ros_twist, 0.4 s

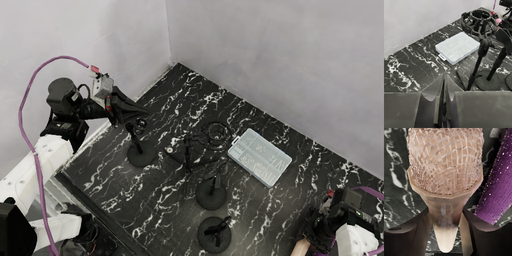R 406 -258 36, 1 0 -100, 1 -100 0, 33. L 356 321 303, 70 -71 0, -71 -70 2, 0. Camera 149 -3 853, 39 29 -87, 61 -79 0

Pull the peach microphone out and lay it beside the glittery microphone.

right_twist: {linear: {x: -0.003, y: 0.000, z: -0.031}, angular: {x: 0.00, y: 0.00, z: -0.01}}
right_gripper: {position: 0.053}
left_twist: {linear: {x: -0.006, y: -0.006, z: -0.089}, angular: {x: -0.06, y: 0.11, z: 0.01}}
left_gripper: {position: 0.000}
